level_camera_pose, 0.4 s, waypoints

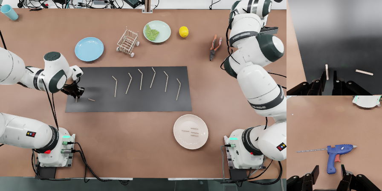R 697 924 625, 14 74 -66, -98 0 -21, 54. L -408 982 371, -3 99 -16, 100 2 -4, 20. Camera 1017, 0 93 36, 100 0 0
R674731406514574434402500479054 L398745343497599484600502496020

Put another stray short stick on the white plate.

R674731406515573434402500478054 L395747341496599483600504496021
